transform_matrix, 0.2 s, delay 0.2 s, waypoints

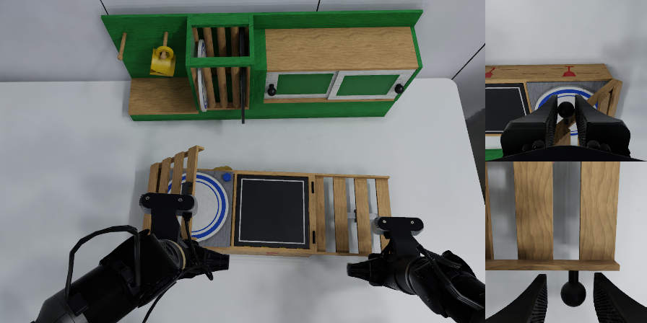R 185 -265 62, 19 -1 -98, -7 -100 -1, 33. L 210 95 168, 16 -3 -99, 11 99 -1, 18. Camera 137 -3 799, 35 -1 -94, -5 -100 0
right matrix: 0.979 -0.075 0.187 0.185 -0.075 -0.997 -0.006 -0.265 0.187 -0.008 -0.982 0.062; gripper: 0.033
left matrix: -0.981 0.109 0.161 0.210 0.106 0.994 -0.031 0.095 -0.163 -0.013 -0.986 0.168; gripper: 0.018

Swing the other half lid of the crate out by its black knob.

right matrix: 0.982 -0.088 0.165 0.182 -0.088 -0.996 -0.005 -0.265 0.165 -0.009 -0.986 0.062; gripper: 0.034
left matrix: -0.979 0.107 0.174 0.225 0.104 0.994 -0.027 0.206 -0.176 -0.008 -0.984 0.194; gripper: 0.012
